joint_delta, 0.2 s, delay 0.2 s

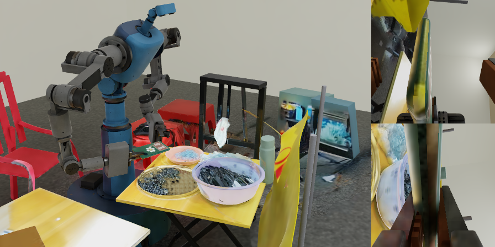R joints -59 13 -88 -140 80 88, 200 -357 194, 63 78 -5, 14 -5 99, 6. L joints 42 111 -56 -99 -33 -15, 232 -217 202, 59 -79 -14, 14 -7 99, 60. Camera 905 -1736 895, -32 88 -34, 94 35 0

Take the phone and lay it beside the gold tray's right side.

R500500500500505503494 L488448428457499537499
